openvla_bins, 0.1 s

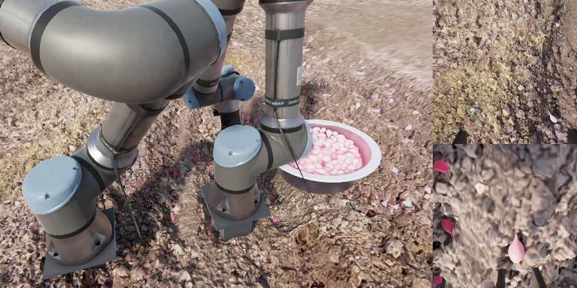R 74 24 1097, 15 90 41, 94 -26 21, 27. L -516 -285 732, -14 42 90, 95 -20 24, 88. Camera 753, 0 -79 -61

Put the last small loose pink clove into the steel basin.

128 129 130 128 128 128 77 128 128 128 128 128 128 255
